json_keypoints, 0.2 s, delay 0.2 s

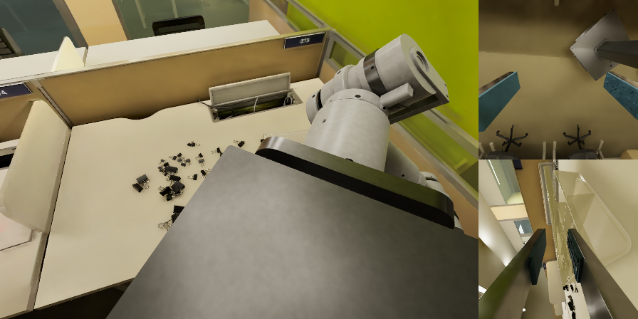R -115 -683 96, 89 -43 -15, -10 14 -99, 23. L 414 412 401, -4 -4 -100, -67 -74 6, 94. Base. Head -63 52. Camera 28 -58 803, 29 -53 -80, -89 -46 -2
{"right": {"points": [-221.3, -631.3, 114.4, -112.6, -686.3, 117.5, -117.0, -680.3, 74.7]}, "left": {"points": [418.3, 417.3, 520.6, 375.9, 369.6, 404.1, 451.9, 454.4, 397.5]}, "base": [0.0, 0.0, 0.000], "head": [-1.100, 0.906]}

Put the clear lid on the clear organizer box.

{"right": {"points": [-228.2, -628.2, 117.0, -119.5, -683.0, 119.1, -123.8, -677.2, 78.0]}, "left": {"points": [418.2, 417.4, 521.2, 375.8, 369.7, 404.7, 451.7, 454.6, 398.1]}}
